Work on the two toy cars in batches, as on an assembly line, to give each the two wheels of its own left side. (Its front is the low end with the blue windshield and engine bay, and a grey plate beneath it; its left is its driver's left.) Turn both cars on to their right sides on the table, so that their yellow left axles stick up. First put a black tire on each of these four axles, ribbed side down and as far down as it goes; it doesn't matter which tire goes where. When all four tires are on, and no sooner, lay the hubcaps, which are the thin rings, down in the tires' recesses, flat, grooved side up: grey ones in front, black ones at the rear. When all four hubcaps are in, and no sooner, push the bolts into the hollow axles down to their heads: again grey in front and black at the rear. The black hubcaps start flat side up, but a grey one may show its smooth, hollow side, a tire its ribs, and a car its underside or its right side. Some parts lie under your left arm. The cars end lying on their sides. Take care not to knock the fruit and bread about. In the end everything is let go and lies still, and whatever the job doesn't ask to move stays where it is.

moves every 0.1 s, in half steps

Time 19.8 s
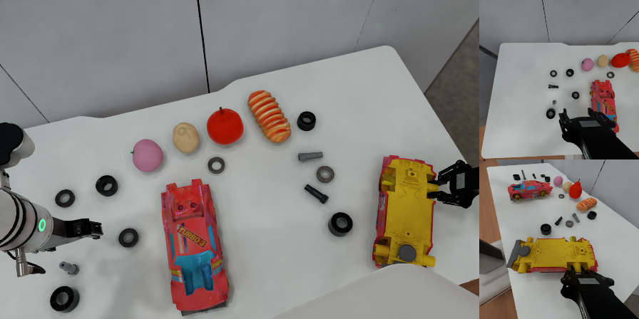C563 R594678321453587517524494597020e628586258 L436647287495598517596500528062e406564233

hold
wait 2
R500504500
R500508500
R502508501
R500506500
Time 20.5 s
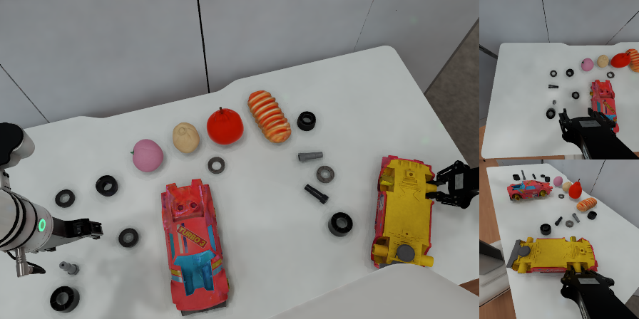C563 R594679321453587517524494597020e628587258 L436647287495598517596500528062e406564233

R500506500
R503508499
R503510499
R500500500
R500500500
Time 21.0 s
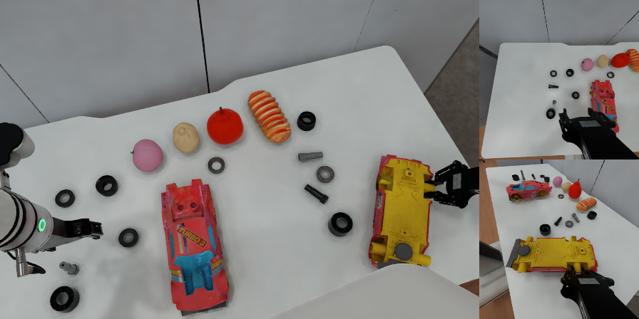C563 R593680321453586517524494597020e627587258 L436647287495598517596500528062e406564233

hold
hold
hold
R503502499500500500514
R503502499500500500511
R502500501500500500509
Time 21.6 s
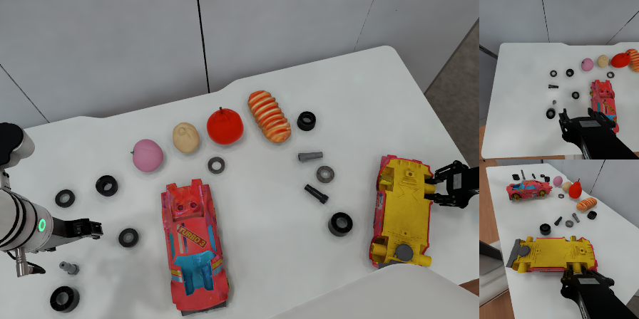C563 R594680321453587517524494597029e628587258 L436647287495598517596500528062e406564233

R500500500
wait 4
R503494497
R508486497
R511454489499498504500
R511426483499494508500
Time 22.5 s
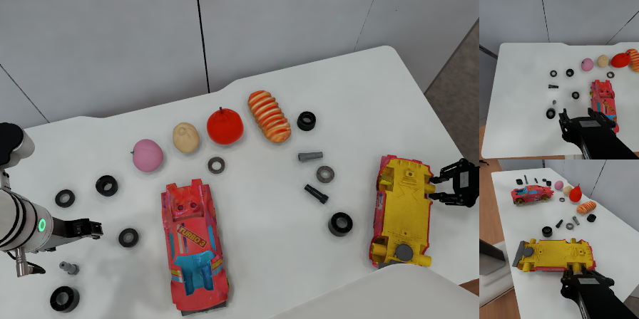C563 R594673320450585516523495597030e629585257 L436647287495598517596500528062e406564233

R484448476499492508500
R453482471498492506500
R435494468497490507500
R437498469499490508500
R435500468499492508500
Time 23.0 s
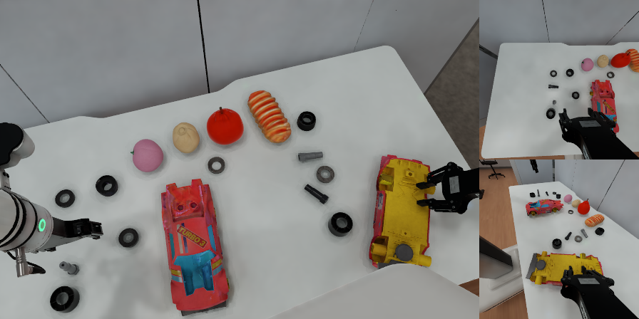C563 R581668313443582511515498599030e631583254 L436647287495598517596500528062e406564233

R435500468499492508500
R434500470499492508500
R434500470499492508500
R436500471499492508500
R436500471498492510500
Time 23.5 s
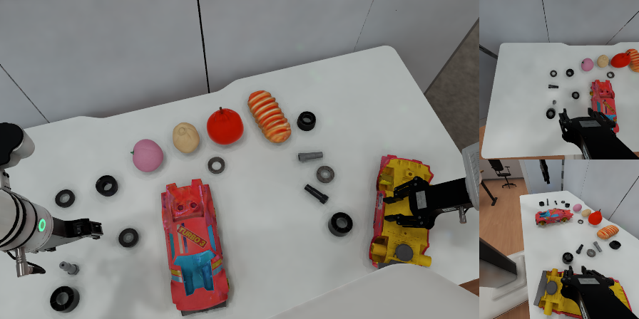C563 R565668306437577506509499600030e630587252 L436647287495598517596500528062e406564233

R434500470498490510500
R434500470499492508500
R431498473499492508500
R432500471498492510500
R433500474500492511500
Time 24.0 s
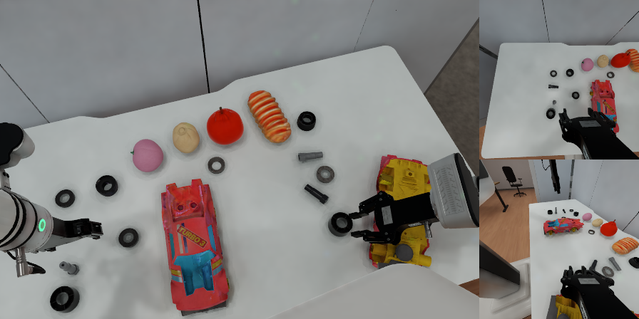C563 R548668298430572500501501600030e627592252 L436647287495598517596500528062e406564233

R432500471500492511500
R430500470500492511500
R432500471501492509500
R431502473499492508500
R431502473500490511500
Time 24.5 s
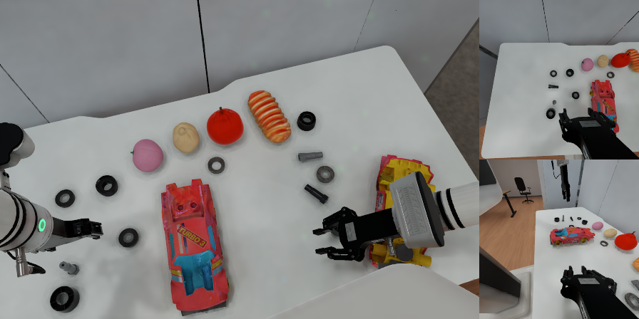C563 R531668291425566494494502600030e622598252 L436647287495598517596500528062e406564233

R431502473500492511500
R434508472498494510500
R432508471500492511500
R433510474501492509500
R435516474500492511500
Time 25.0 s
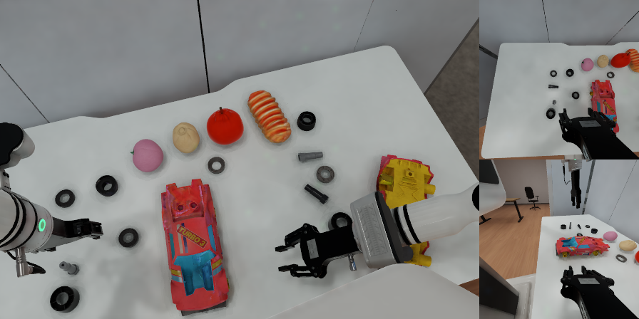C563 R515671284420559489487501599030e614606253 L436647287495598517596500528062e406564233

R437520475500494511500
R441520475496496509500
R459512484498496506500
R476518490499496504500
R483526493500496504500
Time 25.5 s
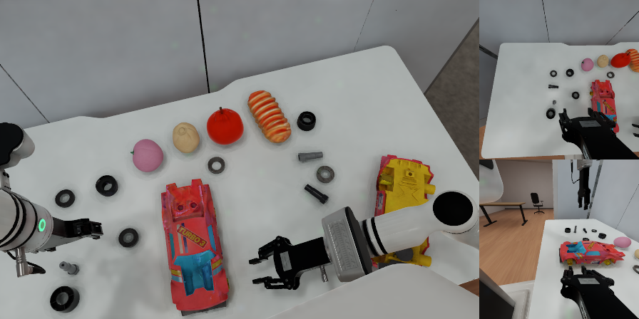C563 R504676279417554485482500598030e606611254 L436647287495598517596500528062e406564233

R486526492498498506500
R487520495
R489516496499500504500
R491512496
R493512497499498502500
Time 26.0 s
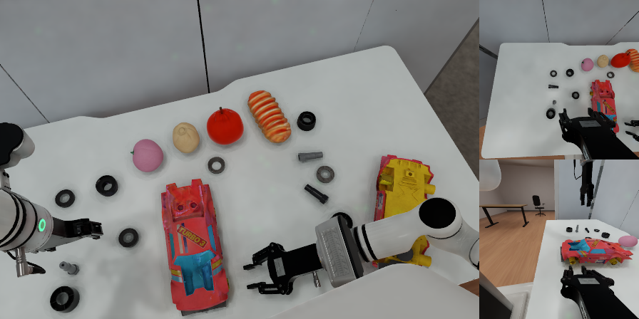C563 R502681278416551484481500598030e601614254 L436647287495598517596500528062e406564233

R492512499
R492512499499498504500
R493508497
R496504499
hold
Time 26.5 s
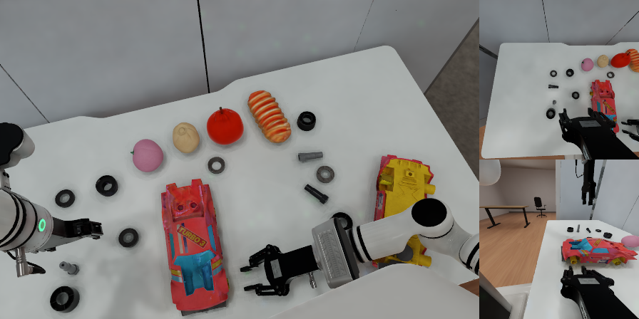C563 R501683278415550483480500598030e598615255 L436647287495598517596500528062e406564233

hold
hold
R482502497
R467504496
R464502492
R474502494
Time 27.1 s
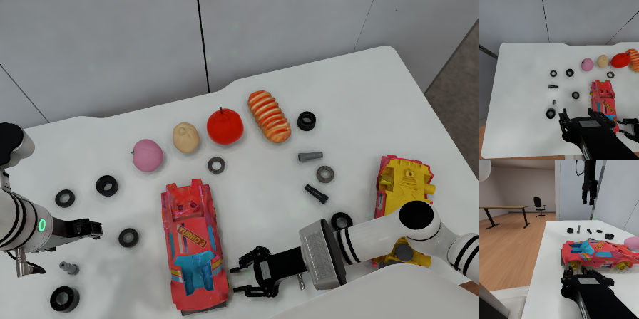C563 R495684277415550483480500598030e595616255 L436647287495598517596500528062e406564233

R481506495
R484508496
R486510497e489500513
R486510497e490498515
R492506499
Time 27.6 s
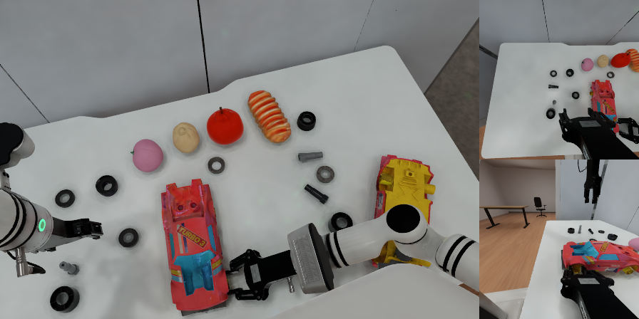C563 R492685276415550483480500598030e593617257 L436647287495598517596500528062e406564233

R492506499
R488506497
R493504497
hold
hold
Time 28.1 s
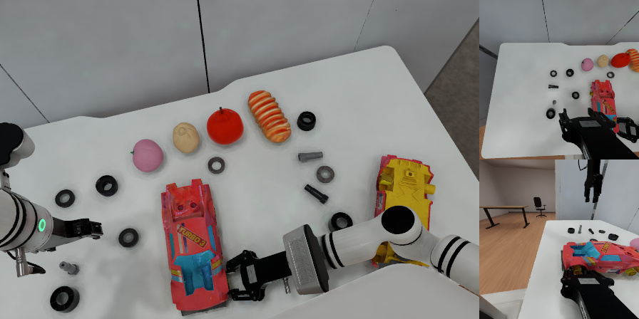C563 R490686276415550483480500598030e592617257 L436647287495598517596500528062e406564233

hold
hold
R500502500500498500470
R500502500500498500470
R499498502498500499481
R500498500498500499481
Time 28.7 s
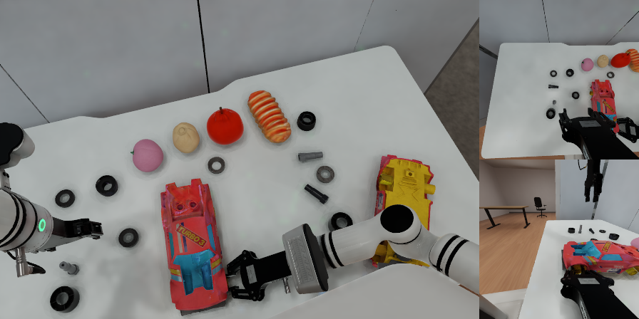C563 R490686276415550482479500598020e592617257 L436647287495598517596500528062e406564233

R500500500500500500481
hold
hold
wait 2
R500480500503490493490
R501460498503480486490
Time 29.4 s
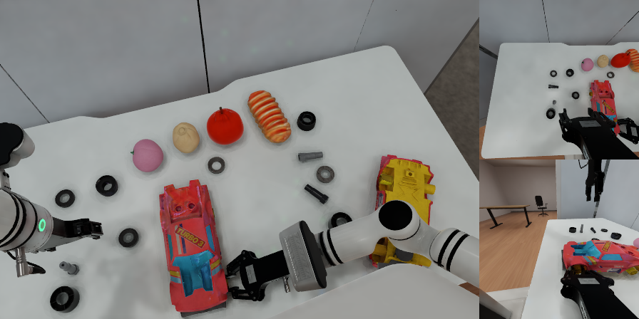C563 R490684275418553478476503597020e592615261 L436647287495598517596500528062e406564233

R503460503511470483490
R504472506514468482490
R502474505514466480490
R500474504514466480490
R499472504516466482490
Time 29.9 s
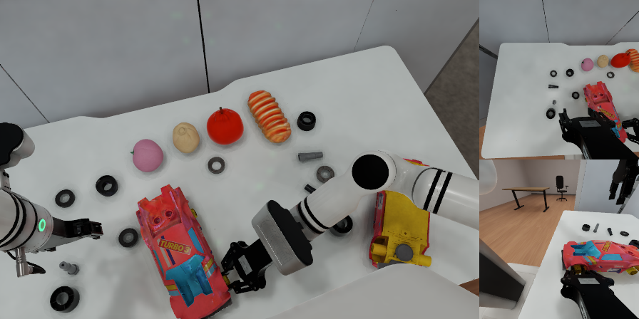C563 R491677275437568463451502587020e588605280 L436647287495598517596500528062e406564233

R499474504516468482490
R499474504517468483490
R499474504517466483490
R498474506517466485490
R495474507518468486490
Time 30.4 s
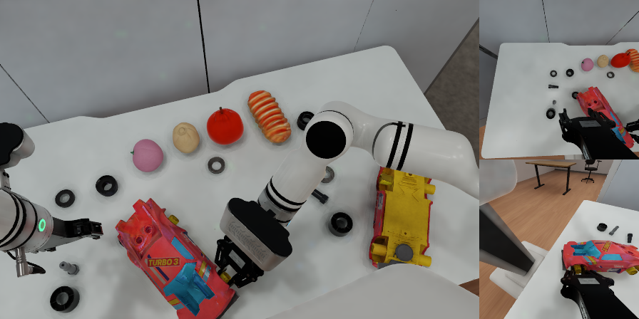C563 R492671275460582459428501570020e574594292 L436647287495598517596500528062e406564233

R495476507518470486490
R496478509520468487490
R495478513520468488490
R492478514520468488490
R493482519521470489490
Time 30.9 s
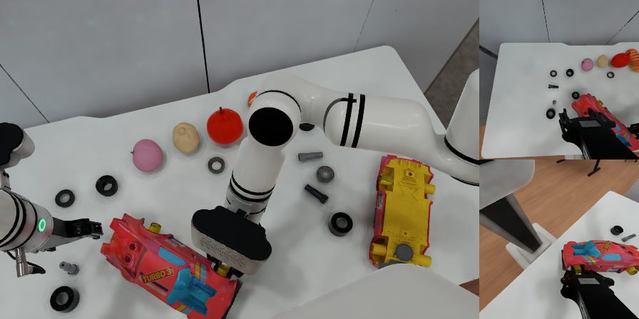C563 R492666278482592465412501548020e559583296 L436647287495598517596500528062e406564233

R492486520523468492490
R491488522523468492490
R491488522523470492490
R491490522524470494490
R492494525523470496490
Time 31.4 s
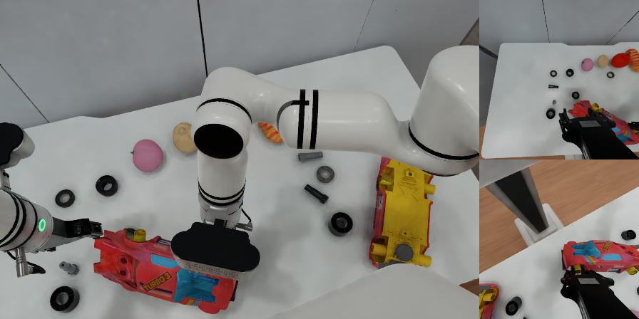C563 R490664284496598481402500522020e547575295 L436647287495598517596500528062e406564233

R492494525523468496490
R490494524522470498490
R490496524523470501490
R490498524523468501490
R490498526523468501490
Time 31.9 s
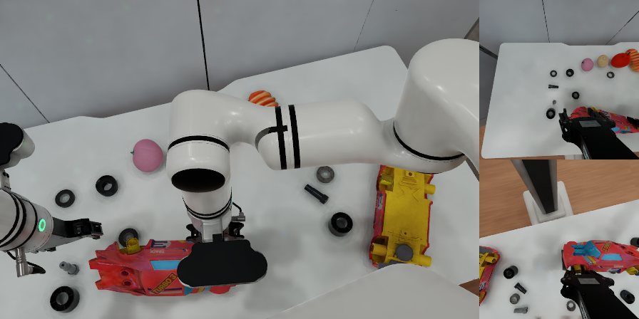C563 R489663290500600501400500494020e542571293 L436647287495598517596500528062e406564233

R488498525525470503490
R489498523524470505490
R490496526523470507490
R489496528523470507490
R489498528522470509490
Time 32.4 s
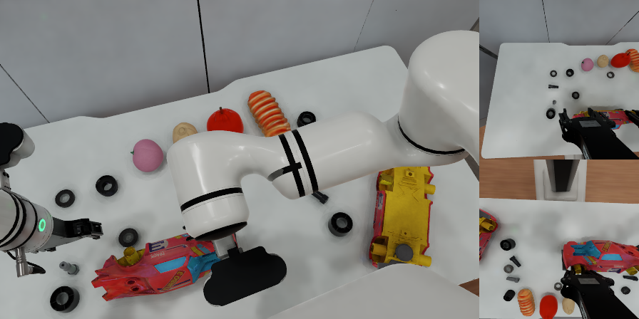C563 R487663296493597521406500467020e543570294 L436647287495598517596500528062e406564233

R490500526522470511490
R492500527520470510490
R492500525520470510490
R490498524521470513490
R490500524518470514490
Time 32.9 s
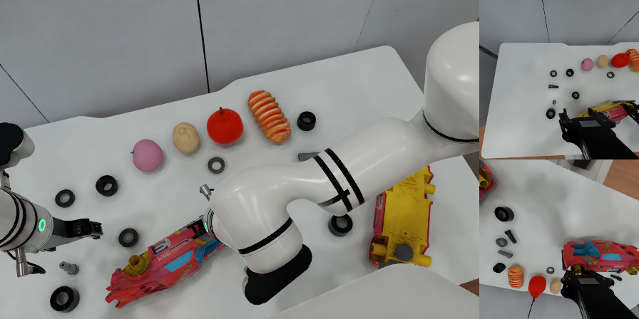C563 R485663302476591534418500442020e549570297 L436647287495598517596500528062e406564233

R490502524516472515490
R495500517511482511490
R498504510506490507490
R494506509504492506490
R496508511505492504490e528532500
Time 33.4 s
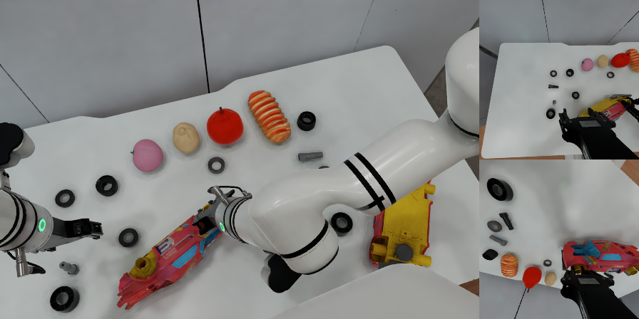C563 R483665306465586537427500431020e556572299 L436647287495598517596500528062e406564233

R496508511505490504490e530538499
R497512507504492506490
R498508506502496505490
hold
hold
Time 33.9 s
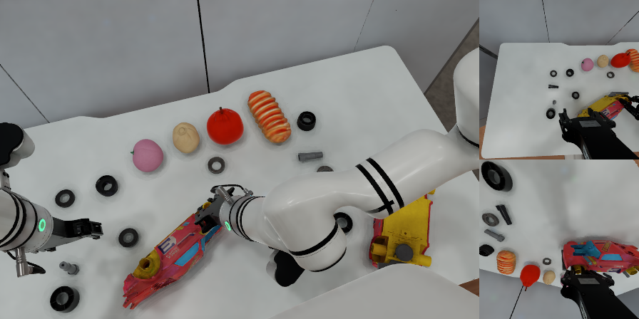C563 R483667308461584538430500428020e560577299 L436647287495598517596500528062e406564233

hold
hold
hold
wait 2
R500504500
R500506500
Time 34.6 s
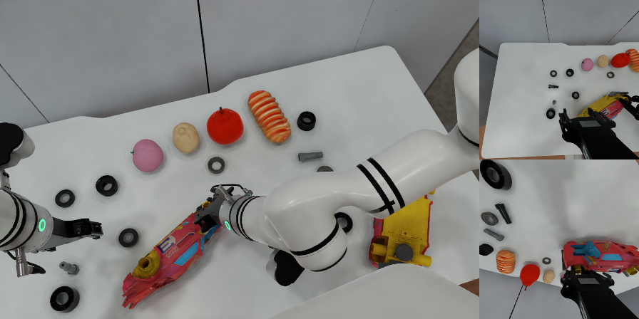C563 R483667308460584538431500428020e560578299 L436647287495598517596500528062e406564233

R500508500
R500508500e509524493
R500500500
R500500500500500500490
hold
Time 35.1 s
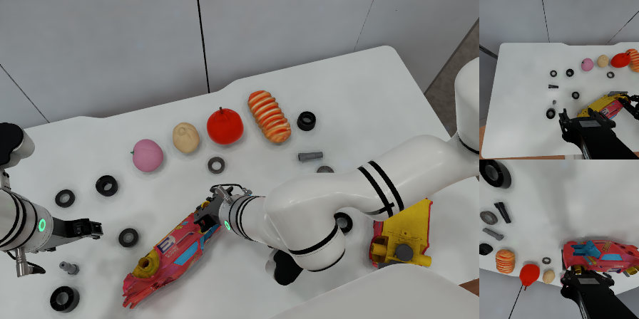C563 R482667308460583538431500428020e561580298 L436647287495598517596500528062e406564233

hold
hold
hold
R500500500500500500514
R500500500500500500509
R500500500500500500506
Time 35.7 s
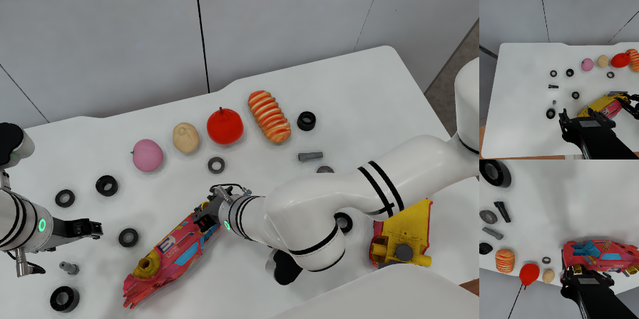C563 R482667308460583538431500427028e562580298 L436647287495598517596500528062e406564233

hold
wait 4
R503494497
R507488494
R529482497494508500500
R549478500489518500500
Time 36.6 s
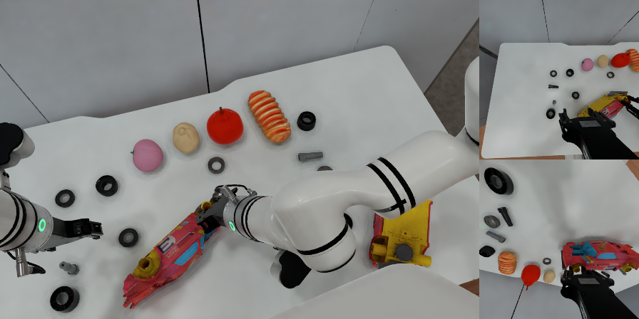C563 R486664307460584537429497430028e564579299 L436647287495598517596500528062e406564233

R555486509486528499500e535504503
R549496511484532498500e528510500
R546504509481534499500
R544504509481534499500
R545502511484534498500
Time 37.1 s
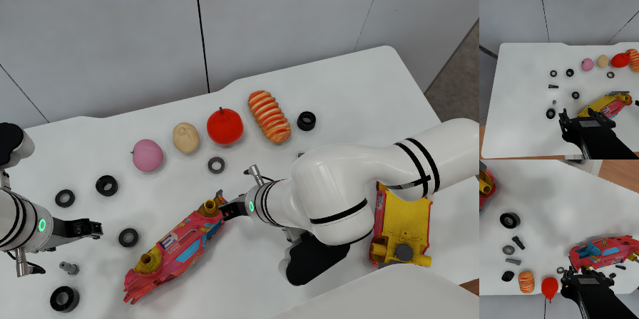C563 R497663308471590533412488455028e570580300 L436647287495598517596500528062e406564233

R547502512486534497500
R547504512486536497500
R544504513486536497500
R544504513486536497500
R545504511486536497500
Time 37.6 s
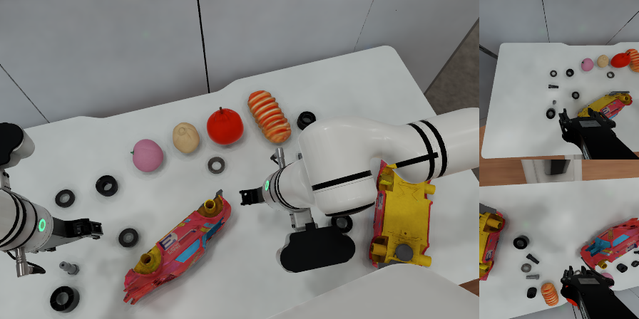C563 R508663311483594528402486487028e574580300 L436647287495598517596500528062e406564233

R545504511489536496500
R544504513489536496500
R545504511489536496500
R547504512491538494500
R543504511491536494500
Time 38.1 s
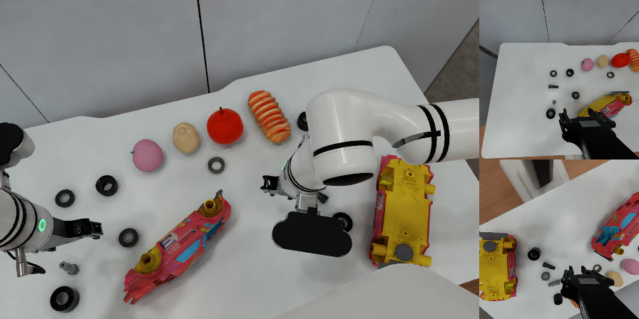C563 R519664313495597523403490521028e576580299 L436647287495598517596500528062e406564233

R541504510491536494500
R545504511494538493500
R545504511494536493500
R543504511494536493500
R542504512497538492500e500512496
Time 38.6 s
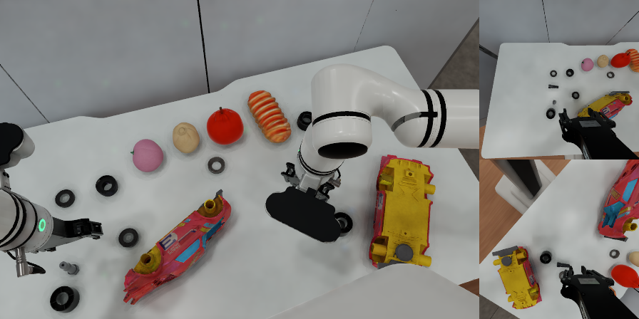C563 R530665316507598517415497553028e577581299 L436647287495598517596500528062e406564233

R543504511497538492500e498512495
R542506508497536492500
R542506508497536490500
R540506507497536490500
R539504509499536491500
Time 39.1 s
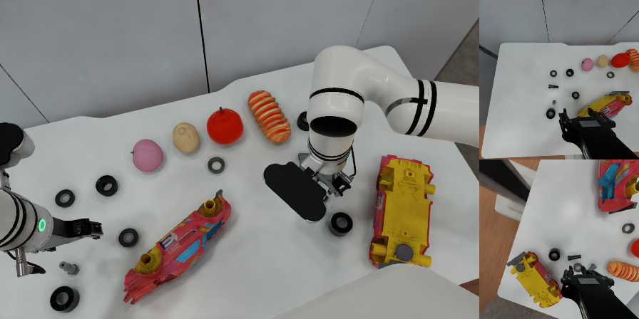C563 R540666319519597511438503578028e576582299 L436647287495598517596500528062e406564233

R541504510501536492500
R541504510502536490500
R541504510502536490500
R539504511503536488500
R541504512503536488500
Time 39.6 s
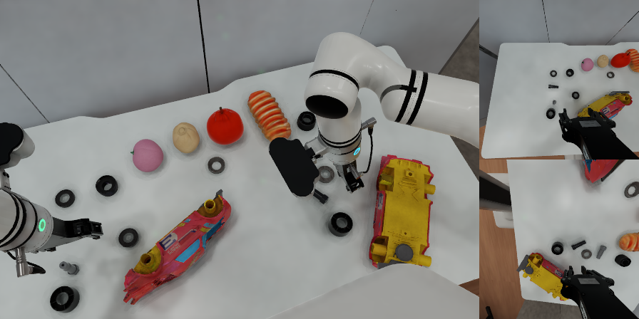C563 R551668321531595504468506594028e574583298 L436647287495598517596500528062e406564233

R539502511504534489500
R541502512507534488500
R539504511507534488500
R539504509507534488500
R538502508507530488500
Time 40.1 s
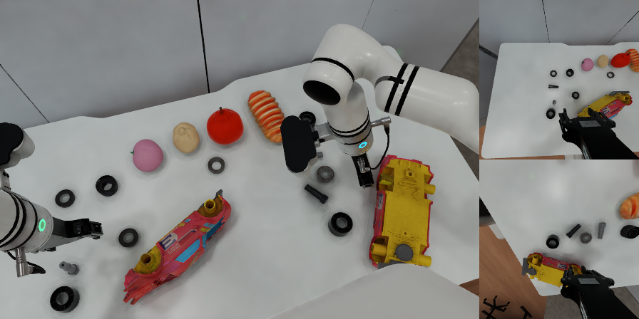C563 R562669324541591498499502600028e572583298 L436647287495598517596500528062e406564233

R531502508504524489500
R523502507504520491500
R513500505504512495500
R511500504504510495500
R514500503505512493500
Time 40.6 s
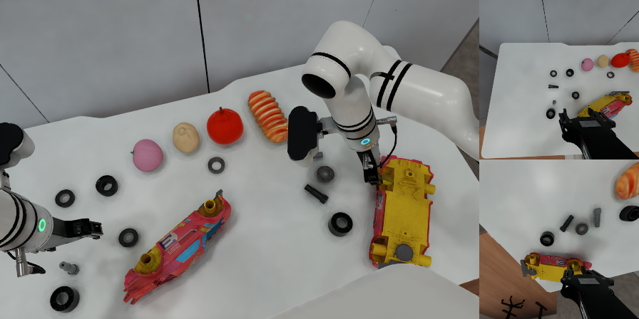C563 R567669325546588495514498599028e569583298 L436647287495598517596500528062e406564233

R515502506505512493500
R513502505504512495500
R515500506504512495500
R509500504502508494500
R503500503
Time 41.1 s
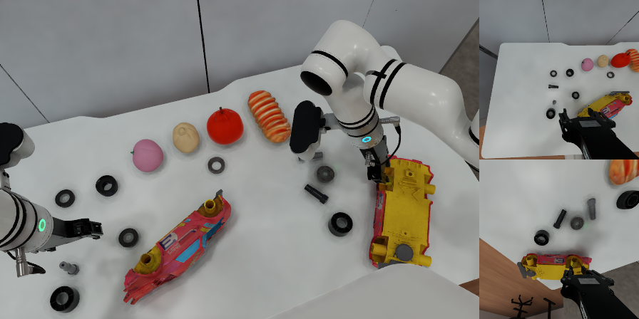C563 R570669326550586493523495597028e566583298 L436647287495598517596500528062e406564233

hold
hold
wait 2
R504516501
R506530502502500501500
R504532500
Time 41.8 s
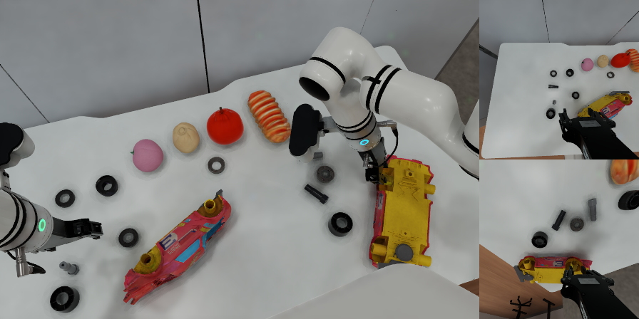C563 R570673327550587494523494597028e565585297 L436647287495598517596500528062e406564233

R505520498
R507516498
R510514497
R510514497
R508514497
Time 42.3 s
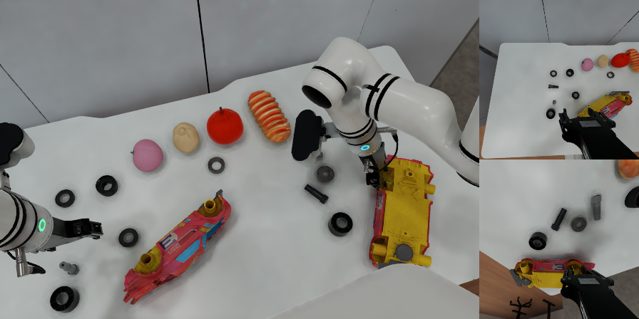C563 R572677327550587494523494597028e565586296 L436647287495598517596500528062e406564233

R507510498
R507510498
R507512498
R506510496
R503504497
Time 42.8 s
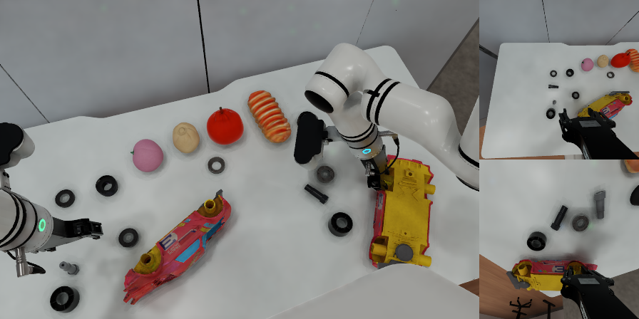C563 R573679326550586494523494597028e565588296 L436647287495598517596500528062e406564233

hold
hold
hold
R500500500500500500472
R500500500500500500472
R500500500500500500482
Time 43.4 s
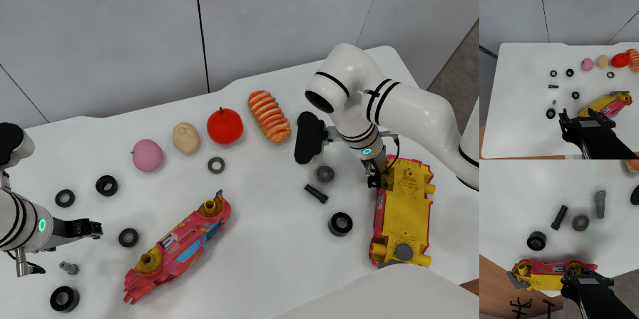C563 R573679326550586494523494597020e568587296 L436647287495598517596500528062e406564233

R500500500500500500481
R500500500500500500481
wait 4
R500460500503496514490
R499422502506492528490
R516416508506492533490
R520432510506494535490
R502446507503492536490
